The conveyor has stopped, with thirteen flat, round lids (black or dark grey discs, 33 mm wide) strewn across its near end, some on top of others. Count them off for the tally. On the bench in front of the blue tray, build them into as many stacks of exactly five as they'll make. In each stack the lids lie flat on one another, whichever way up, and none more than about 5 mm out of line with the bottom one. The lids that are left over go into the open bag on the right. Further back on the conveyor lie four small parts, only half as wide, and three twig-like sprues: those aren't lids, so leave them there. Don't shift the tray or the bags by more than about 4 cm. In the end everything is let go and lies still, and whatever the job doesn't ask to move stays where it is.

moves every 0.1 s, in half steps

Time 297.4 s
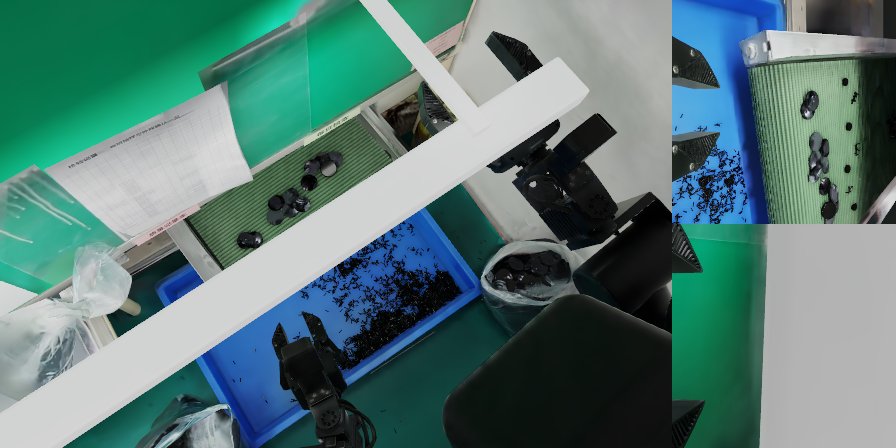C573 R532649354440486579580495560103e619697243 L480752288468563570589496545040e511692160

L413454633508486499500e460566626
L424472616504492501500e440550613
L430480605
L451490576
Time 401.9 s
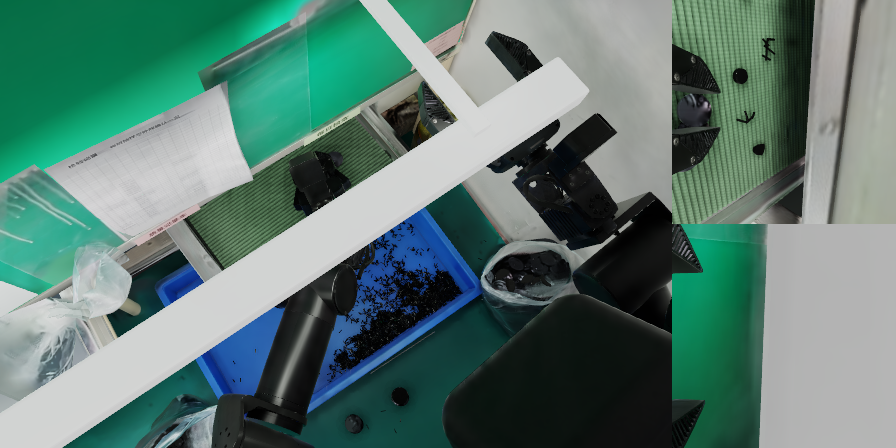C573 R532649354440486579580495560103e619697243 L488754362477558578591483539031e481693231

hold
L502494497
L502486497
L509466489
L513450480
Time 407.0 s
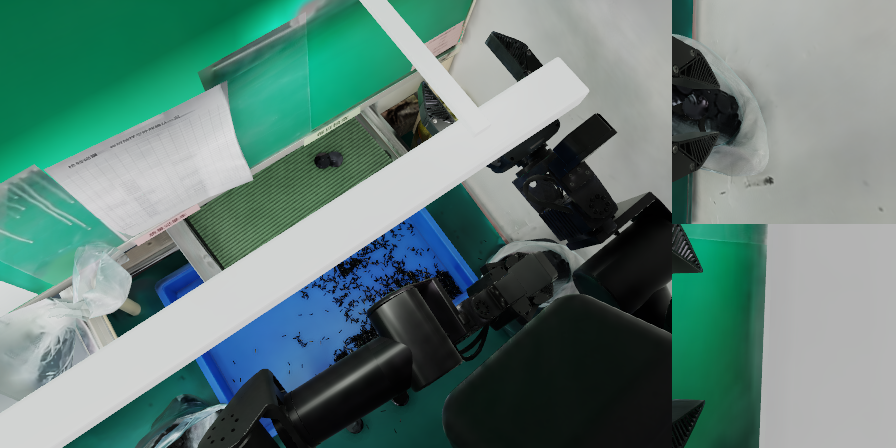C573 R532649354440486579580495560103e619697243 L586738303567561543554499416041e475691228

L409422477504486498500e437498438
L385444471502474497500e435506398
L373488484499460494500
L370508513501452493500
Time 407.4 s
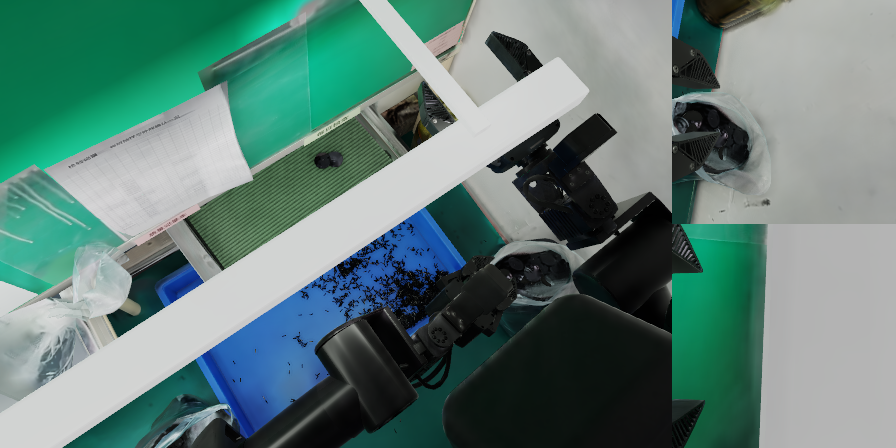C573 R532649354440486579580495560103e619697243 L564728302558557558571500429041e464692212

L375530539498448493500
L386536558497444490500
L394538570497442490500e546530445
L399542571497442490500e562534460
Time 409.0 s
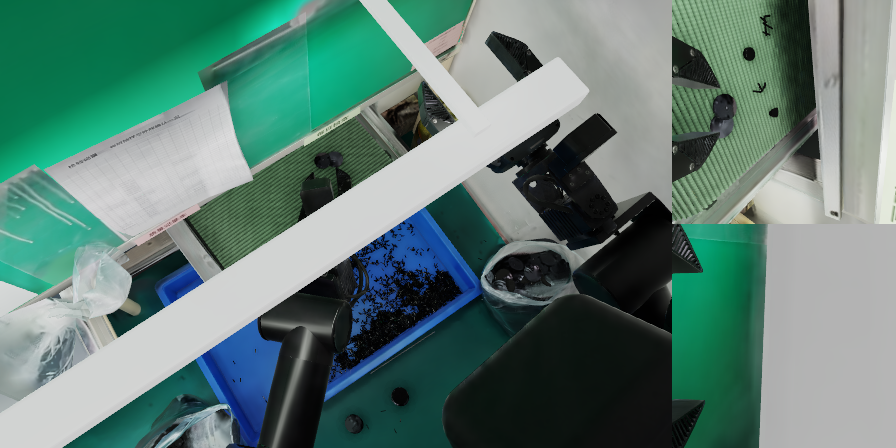C573 R532649354440486579580495560103e619697243 L496748352493553585598487516041e482699215

L498496503e486496505
L492500501
L493500499
L496500499
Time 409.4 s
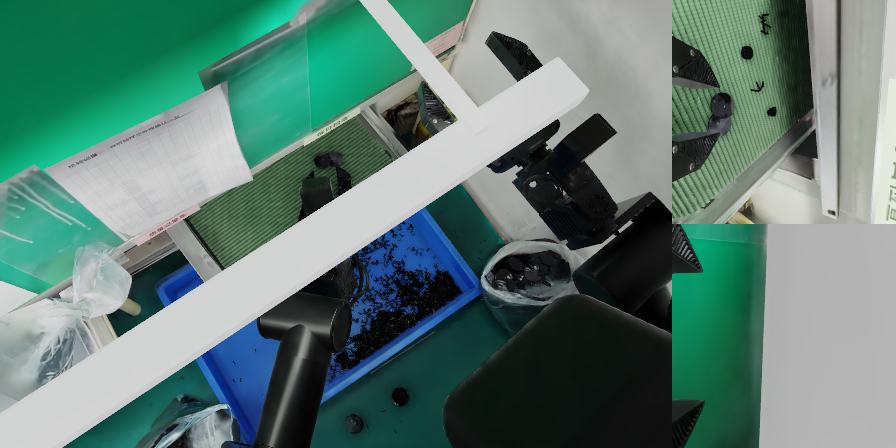C573 R532649354440486579580495560103e619697243 L496748353493553585598487516041e481698216

L496500499
hold
hold
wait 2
L499502512
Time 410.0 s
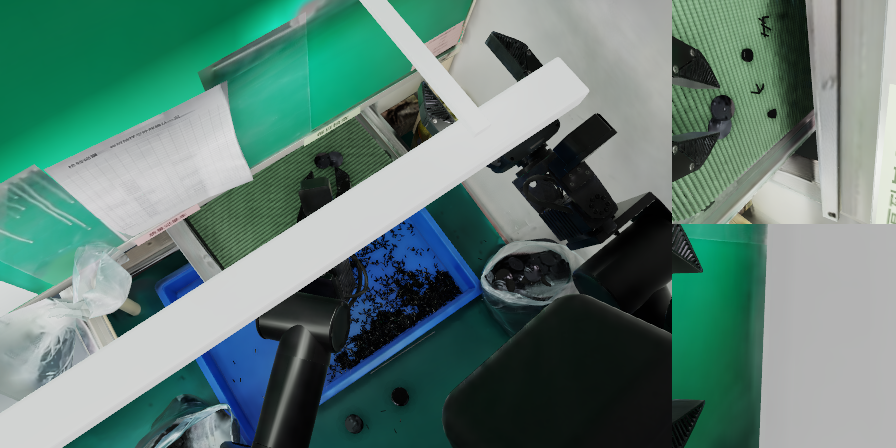C573 R532649354440486579580495560103e619697243 L495748353493553585598487516041e481698216

L498504522
L496508540499496502500
L495510552500494503500
L499514550e508482555
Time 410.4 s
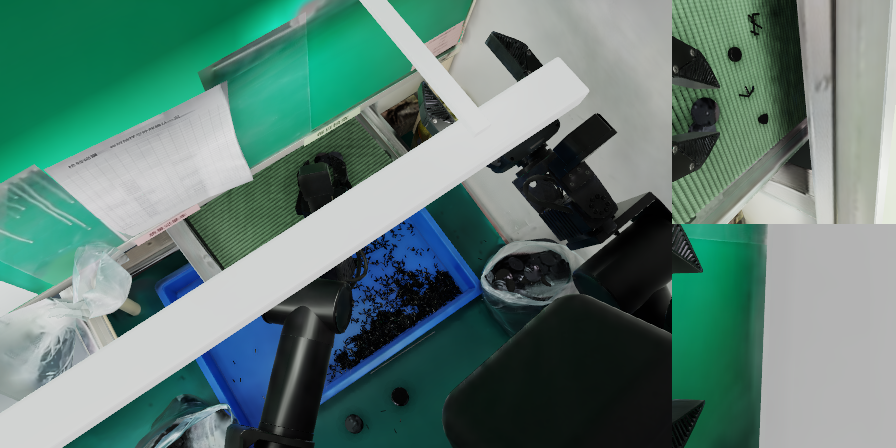C573 R532649354440486579580495560103e619697243 L494750360490553585597488519041e483697223

L500520538e501482547
L496518525
L501514518
L504512511
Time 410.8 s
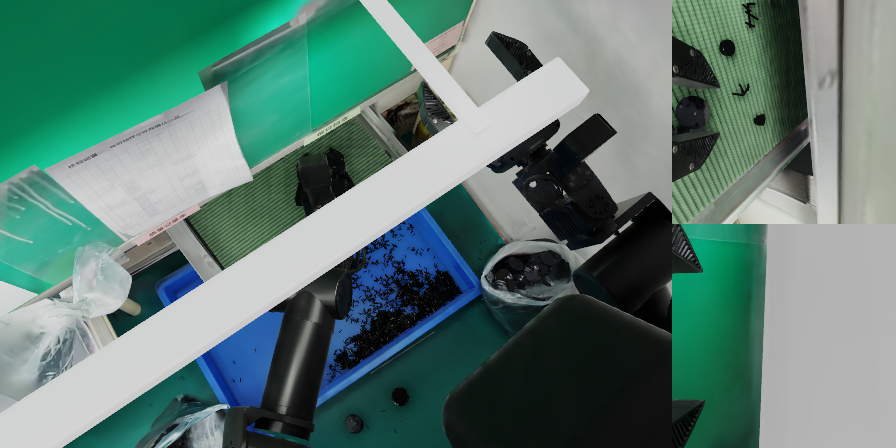C573 R532649354440486579580495560103e619697243 L493754365490552585597488519041e484695229

L503508505
L503504502500500500484e490492510
L503502502500500500484e488492509
L497500500499500502488
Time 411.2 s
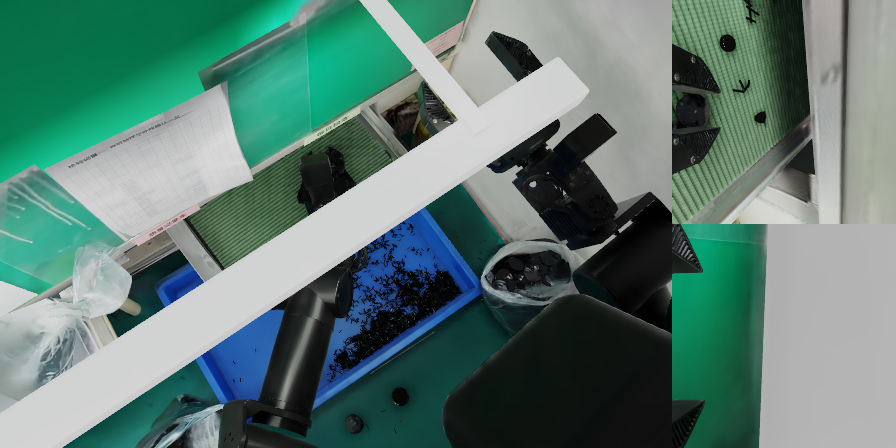C573 R532649354440486579580495560103e619697243 L493754365490552585597488519031e483694231

L497502500499500502495
L501502498500500500495
L501502498500500500495
L501502498500500500505
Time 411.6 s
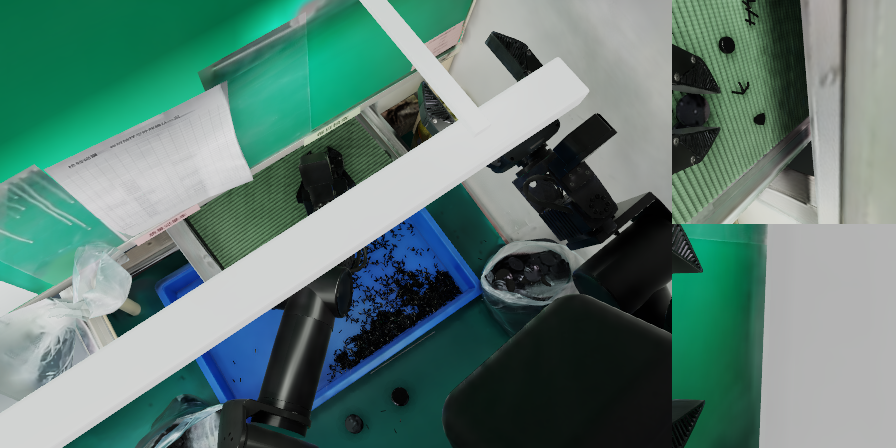C573 R532649354440486579580495560103e619697243 L493754365489552584597488520031e483694230

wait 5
L501492498
L501486496
L506468489
L509452482
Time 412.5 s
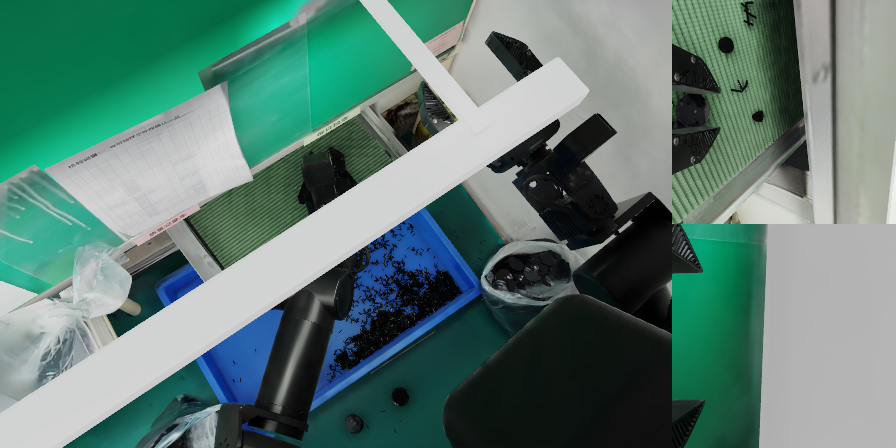C573 R532649354440486579580495560103e619697243 L494750364489553584597489520031e481694228

L536454457500502500500e471506462
L559468434e478512450
L587484415499520502500
L599486410499534502500
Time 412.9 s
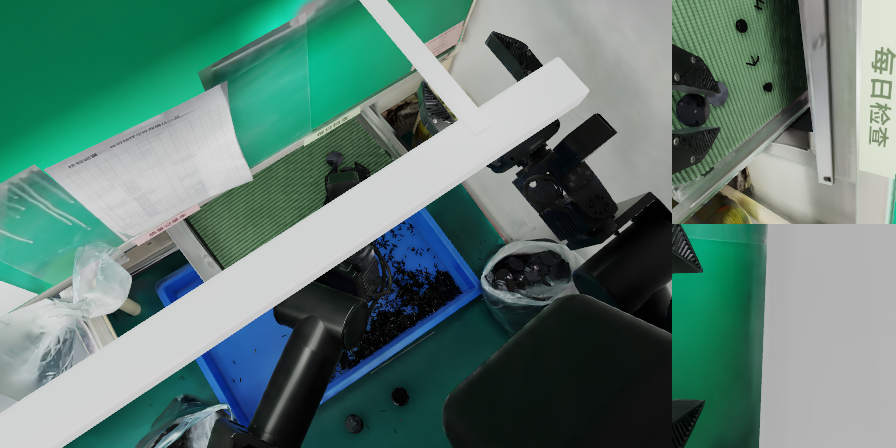C573 R532649354440486579580495560103e619697243 L508743351496552585599489511031e475696219

L593488405498540506500
L594486403498544506500
L593482405499548507500e463490453
L588478407498550509500e466488463
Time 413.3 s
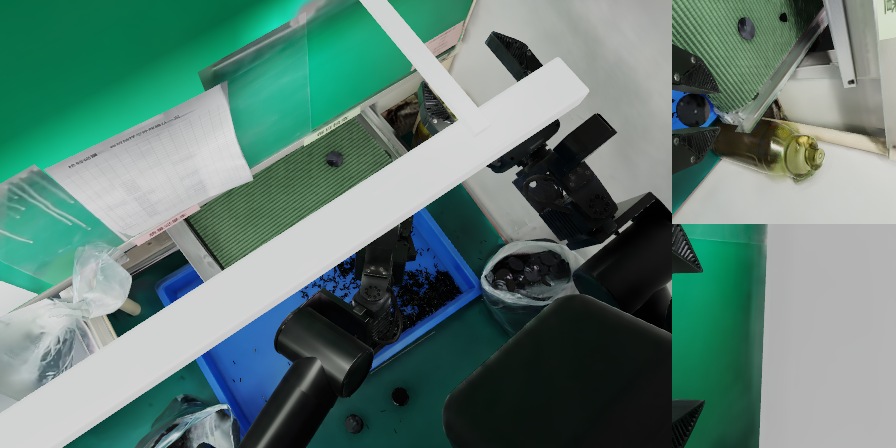C573 R532649354440486579580495560103e619697243 L528740331522554581597494478031e467694209

L591474406498550506500
L589470410499552507500
L585466411501552508500
L584462413501550508500
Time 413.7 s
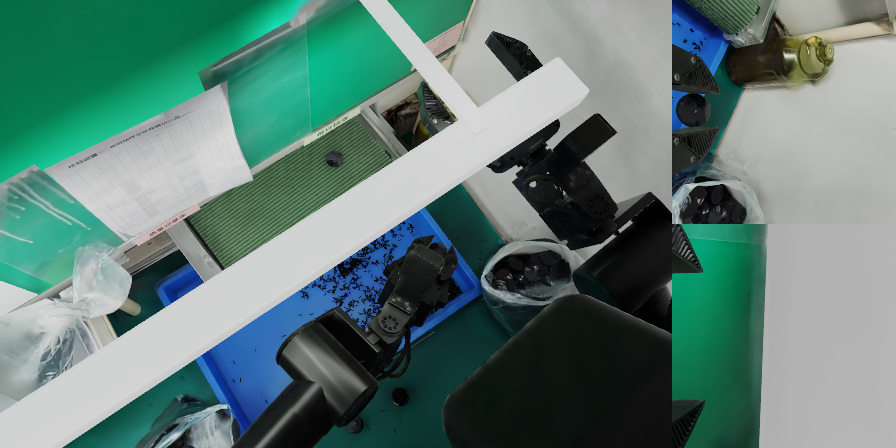C573 R532649354440486579580495560103e619697243 L547734312548557567583497444031e460690208

L593464420501548508500e493490525
L601466429501546508500e510500539
L619474461499540504500
L628484496500538503500
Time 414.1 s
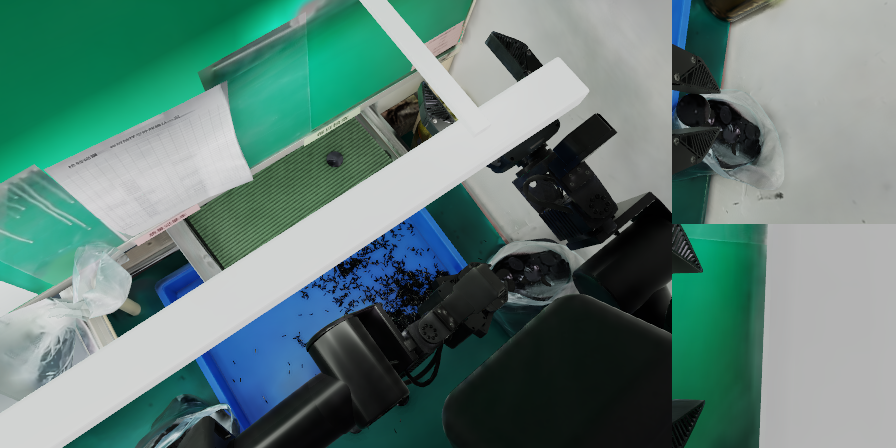C573 R532649354440486579580495560103e619697243 L569730299564560548561499421031e463690217

L620522525503524502500
L606554540503510502500
L582576529
L562580521e567524509
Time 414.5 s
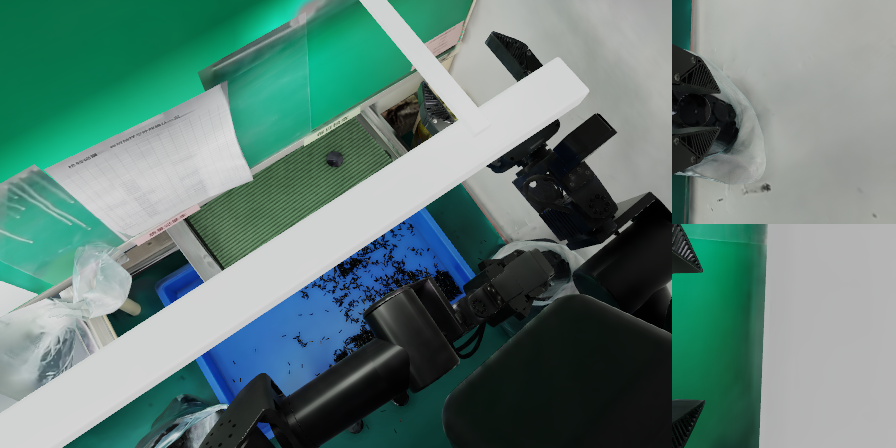C573 R532649354440486579580495560103e619697243 L587741307566560545555502417031e477692229

L540574514e554520499
L536558506
L523536506
L515522504
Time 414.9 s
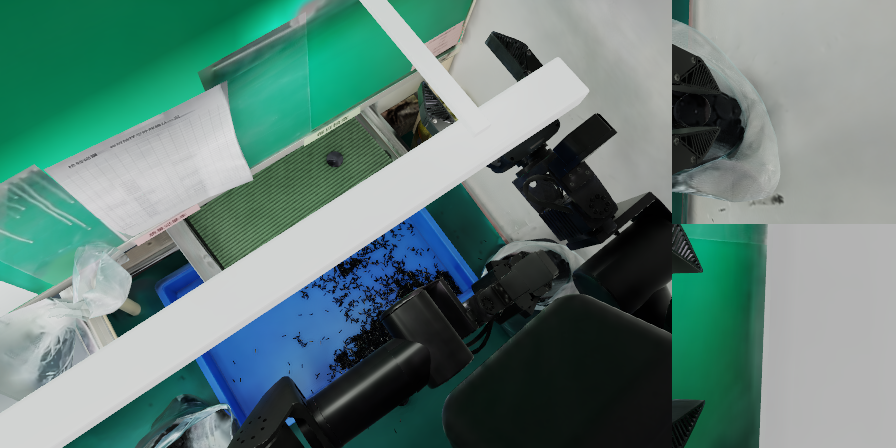C573 R532649354440486579580495560103e619697243 L593752309566560544555501416031e484695229

L509508502
L504502501
hold
hold
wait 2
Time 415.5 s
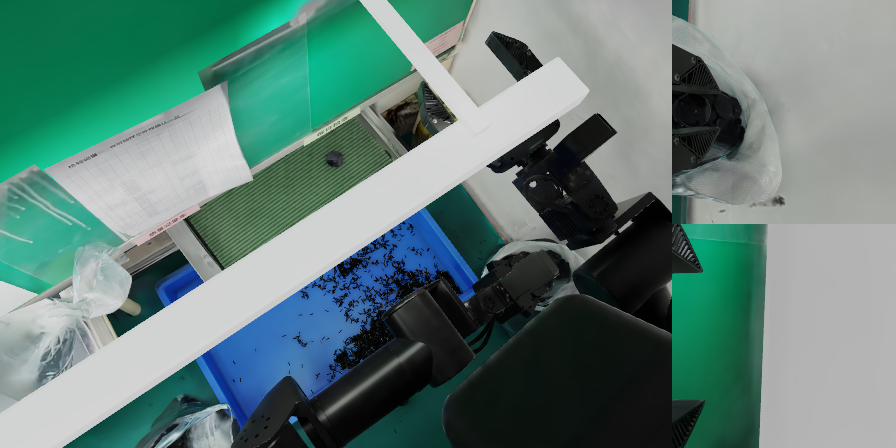C573 R532649354440486579580495560103e619697243 L593753309566560544555501416031e485695229

L503498500500500500514
L500498500500500500511
L500500500500500500507
hold
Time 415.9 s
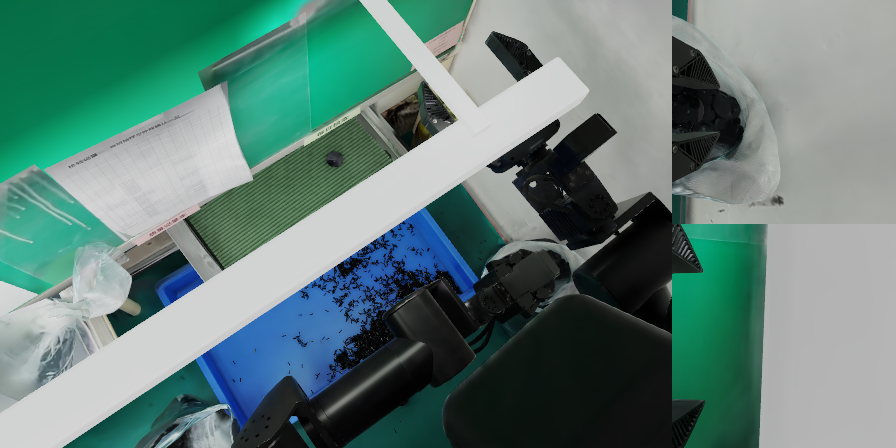C573 R532649354440486579580495560103e619697243 L593752309567560544555501416041e485695229

hold
hold
hold
L495490496
L489480494
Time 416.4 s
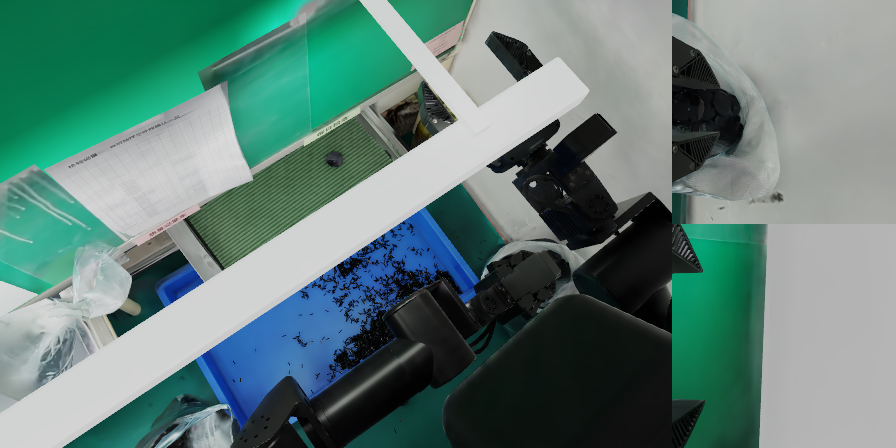C573 R532649354440486579580495560103e619697243 L593751308567560544555500416041e484695229

L476456491
L465440490
L451418487
L441408481
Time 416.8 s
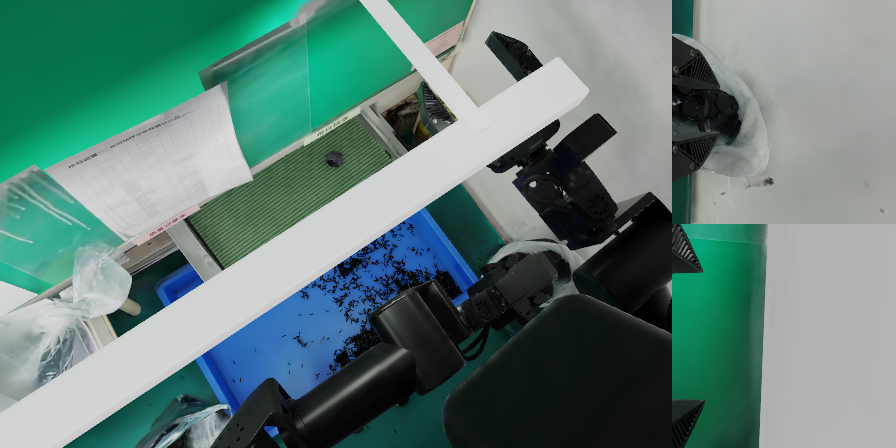C573 R532649354440486579580495560103e619697243 L587739304567561543554499416041e477694226

L413422478503488500500
L390442472503478500500
L376482486500468500500e456508397
L373504510500460500500e475510396
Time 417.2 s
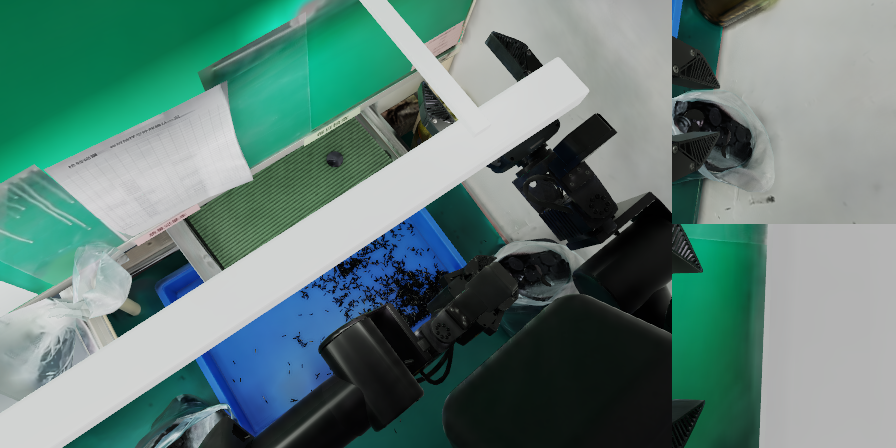C573 R532649354440486579580495560103e619697243 L565729302558560556568502427041e467693213

L382526537498452499500
L392530560498450499500
L402536573498448499500
L407536580500448497500
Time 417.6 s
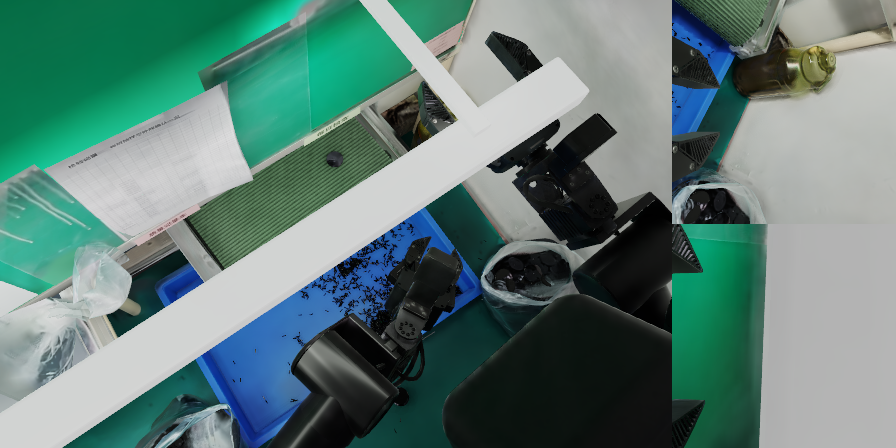C573 R532649354440486579580495560103e619697243 L542734315534559573590502456041e471696203

L411534580500450497500
L409534584500450497500e572526506
L411530585500454497500e569522519
L414530580498458496500
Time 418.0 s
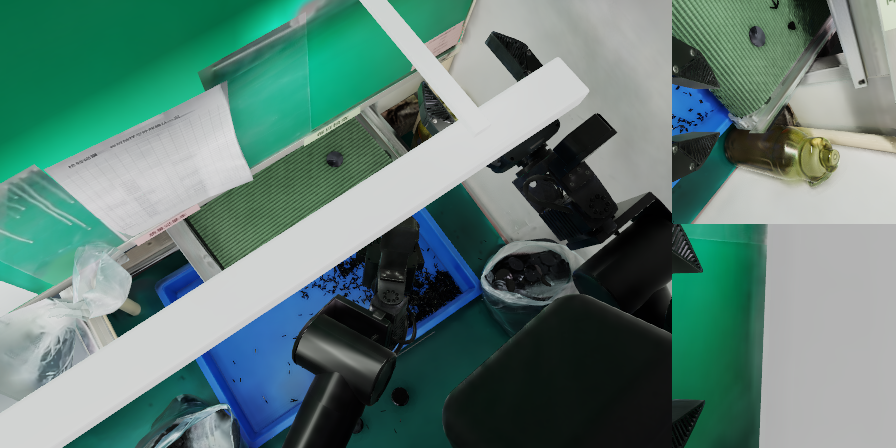C573 R532649354440486579580495560103e619697243 L523741332508559580599501489041e482700205

L411526585500468497500
L408524588501478498500
L411518580502488501500
L423514572
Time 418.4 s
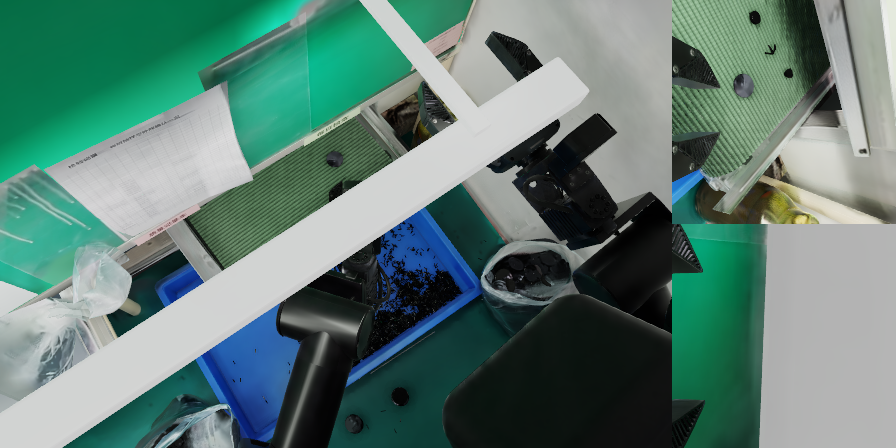C573 R532649354440486579580495560103e619697243 L507747347499559580600500502041e484700215

L442506554
L458502538e471482533
L480498520e478488518
L485498506
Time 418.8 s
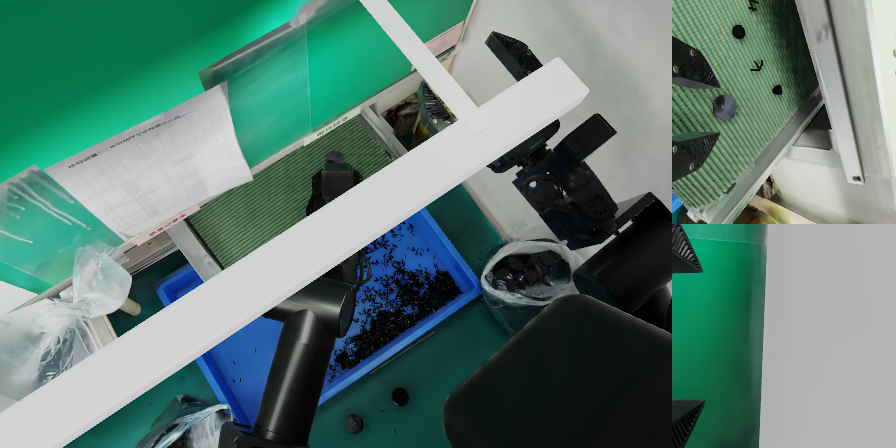C573 R532649354440486579580495560103e619697243 L501748353498559581600500502041e481697220

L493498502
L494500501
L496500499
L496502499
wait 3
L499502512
